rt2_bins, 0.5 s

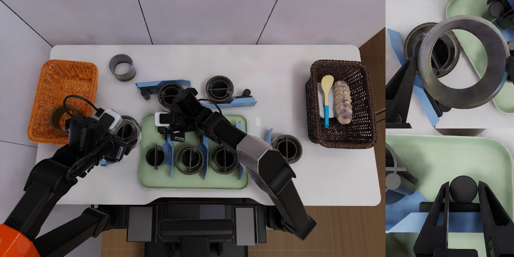R 305 114 59, -2 75 -66, 100 3 1, 26. L 267 215 164, 48 -28 -83, -50 -87 0, 84. Camera 145 4 847, 20 1 -98, 1 -100 -1

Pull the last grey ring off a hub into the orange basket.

0 128 128 128 128 128 128 255 164 172 128 127 129 164 136
